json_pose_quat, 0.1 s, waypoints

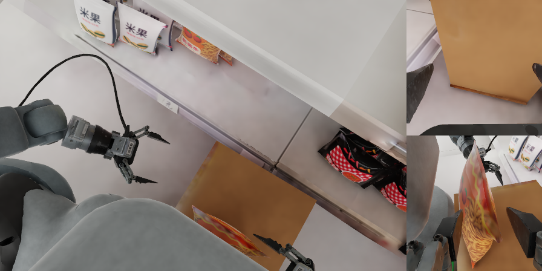R 123 -77 312, 6 88 -46, 99 -10 -5, 49. L 183 185 105, 27 -86 -43, -96 -30 0, 101. Camera 112 21 1080, 18 12 -98, 54 -84 0
{"right": {"position": [0.123, -0.077, 0.312], "rotation": [0.363, -0.641, -0.566, -0.370], "gripper": 0.049}, "left": {"position": [0.183, 0.185, 0.105], "rotation": [0.318, 0.680, -0.501, 0.430], "gripper": 0.101}}

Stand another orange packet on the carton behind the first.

{"right": {"position": [0.130, -0.138, 0.354], "rotation": [0.355, -0.646, -0.564, -0.372], "gripper": 0.050}, "left": {"rotation": [0.316, 0.684, -0.500, 0.428]}}
